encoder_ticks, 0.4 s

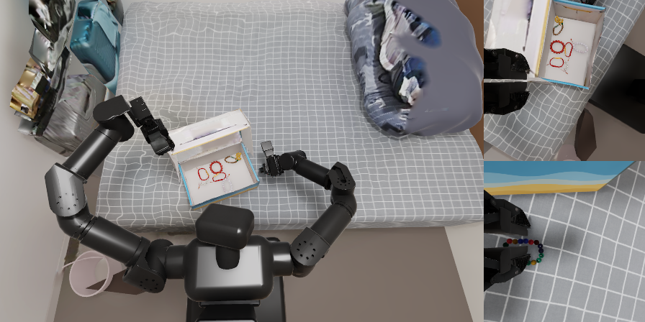R joints -78 -47 101 -93 -121 38 -43, 466 -185 37, 27 7 -96, 26 -97 0, 18. L joints -146 48 -137 -92 35 -31 -90, 423 259 425, -10 -4 -99, -49 87 2, 4. Camera 7 -39 1360, 36 -1 -93, -2 -100 0
1164,1512,3192,984,671,2478,1559,18,383,2594,493,1006,2447,1690,1019,4

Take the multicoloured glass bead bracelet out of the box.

1116,1417,3120,837,519,2498,1413,18,383,2594,493,1006,2447,1690,1019,0
